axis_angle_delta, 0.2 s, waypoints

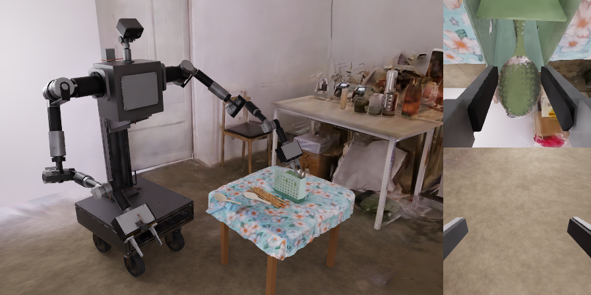R 709 -422 124, 74 0 -67, 0 -100 0, 82. L 852 484 177, 58 -6 -81, 13 99 1, 33. Base. Camera 1644 -1094 945, -61 72 -34, 76 65 0

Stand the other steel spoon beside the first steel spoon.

right position: 0.0 0.0 0.0; rotation: -0.25 0.84 -0.48 0.1
left rotation: 0.46 -0.59 -0.66 0.1; gripper: 3.0
base: 0.0 0.0 0.0
